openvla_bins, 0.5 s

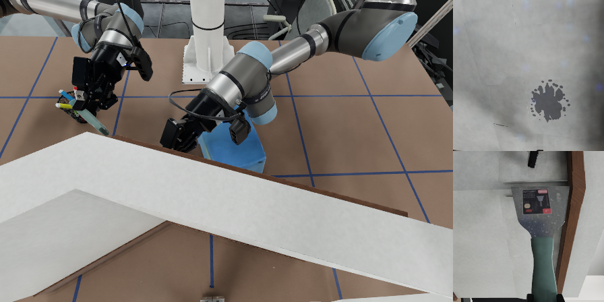R -311 -91 414, -12 90 -41, 3 -41 -91, 26. L -136 22 382, -66 74 -14, -10 -26 -96, 1. Camera 703, 5 -42 -91

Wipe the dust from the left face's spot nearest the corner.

145 123 142 150 143 122 0 130 132 127 128 128 128 3
